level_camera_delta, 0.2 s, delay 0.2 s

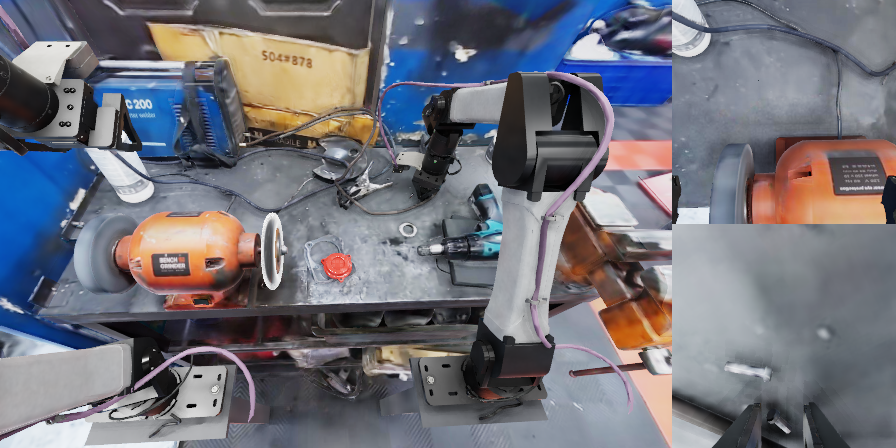R 242 546 488, 0 100 -1, 48 1 88, 18. L -314 260 308, 0 89 45, 100 -1 3, 90. Camera 563, 2 82 57, 100 -3 0

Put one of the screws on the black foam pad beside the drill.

R499505499500500500499 L500500500
